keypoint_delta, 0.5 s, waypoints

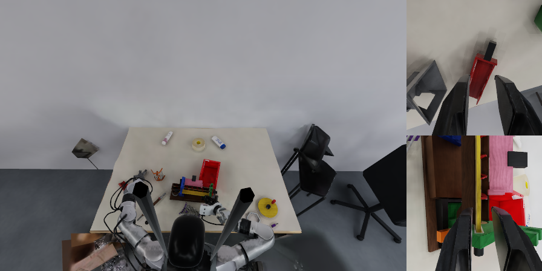R 26 929 339, -50 50 71, 15 -76 64, 15. L -393 982 383, -37 92 11, -54 -12 -83, 24. Camera 1061, 1 76 65, 100 -1 0

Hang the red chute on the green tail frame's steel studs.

R500500500500504497501497503 L508532483461474522463483508
